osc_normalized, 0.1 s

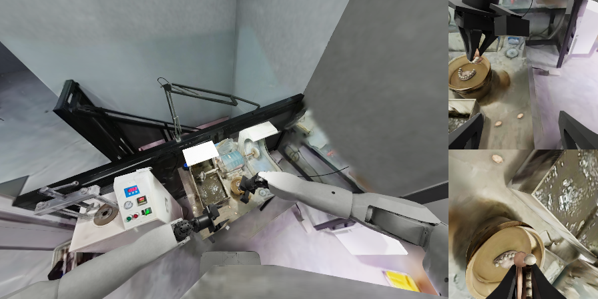R 486 -48 147, 15 43 -89, 35 82 46, 13. L 324 57 214, 40 -81 -42, -90 -44 -1, 67. Base. Camera 159 59 935, 63 -1 -78, 0 -100 1

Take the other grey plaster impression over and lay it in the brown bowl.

[0.038, 0.008, -0.020, -0.058, 0.022, -0.066, 1.00, 0.000, 0.000, 0.000, 0.000, 0.000, 0.000, -0.52, 0.000, 0.000, 0.000]
